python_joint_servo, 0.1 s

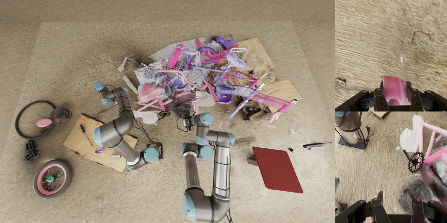R joints 81 -132 127 -88 -74 71, 249 -58 272, 9 26 -96, 97 17 14, 54. L joints 115 -56 87 -121 -90 170, 550 638 57, 0 1 -100, 59 -81 0, 44. Camera 94 113 1248, 25 -3 -97, -3 -100 2
right.servo_j([1.413, -2.300, 2.215, -1.537, -1.294, 1.235])
right.gripper.move(0.054)
left.servo_j([2.009, -0.982, 1.526, -2.116, -1.566, 2.959])
left.gripper.move(0.044)

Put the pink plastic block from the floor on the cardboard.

left.servo_j([2.009, -0.992, 1.519, -2.098, -1.566, 2.959])
left.gripper.move(0.005)
